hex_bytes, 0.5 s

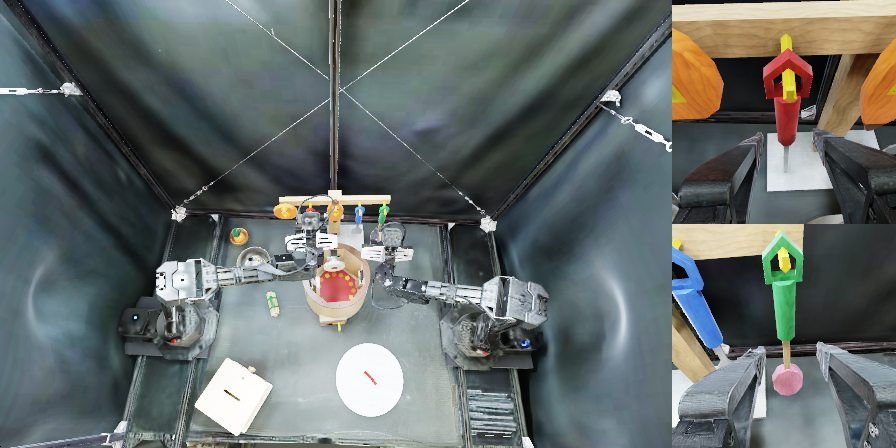R 163 1027 482, 2 34 94, 100 2 -3, 38. L -67 1027 500, -3 51 86, 100 0 3, 38. Camera 1252, 1 90 44, 100 -1 0

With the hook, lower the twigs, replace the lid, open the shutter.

8CD8B8729A2782976B5F77BF80D8E87ED81A830603
